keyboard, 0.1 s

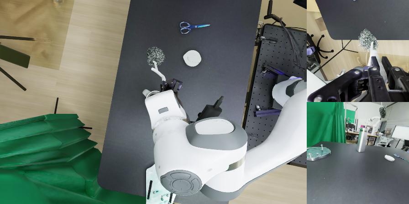R 32 700 83, -3 81 58, -43 51 -74, 12. Camera 1257, 0 100 5, 100 0 0

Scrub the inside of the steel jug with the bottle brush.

> f2 s3 k4 x12
